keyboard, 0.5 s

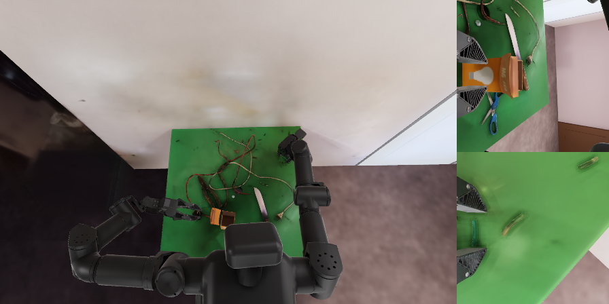R 317 1350 535, 11 99 9, 68 -1 -73, 47. L -155 1179 189, 90 41 -12, -14 0 -99, 30. Camera 1361, -1 92 39, 100 1 0

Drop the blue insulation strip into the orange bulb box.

R> d1 r2 x11 L> x1
